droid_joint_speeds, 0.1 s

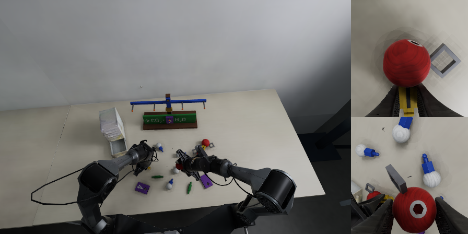R joints 42 86 -36 36 15 61, 224 -55 103, 31 47 -82, -69 -49 -54, 45. L joints -38 112 -59 10 45 -99, 273 131 30, 9 15 -98, 81 -59 -1, 19. Camera -87 -25 983, 56 -3 -83, -9 -100 -3

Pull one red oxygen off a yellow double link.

[0.00, 0.00, 0.00, 0.00, 0.00, 0.00, 1.00, -0.02, -0.01, 0.00, 0.02, 0.01, -0.03, 0.67]
